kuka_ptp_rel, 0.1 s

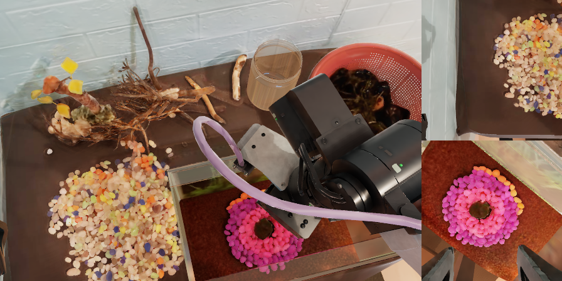R joints 19 82 85 -80 -5 -20, 258 -125 235, 19 16 -97, 63 -77 0, 42. L joints 13 75 90 -79 5 11, 275 277 296, 45 1 -89, 2 -100 0, 90. Camera 150 0 754, 37 -8 -92, -22 -98 0

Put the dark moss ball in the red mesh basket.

R: PTP_REL {A1 -0.61, A2 -0.53, A3 -2.93, A4 2.24, A5 -0.94, A6 -4.75}
R: GRIP(41.1)
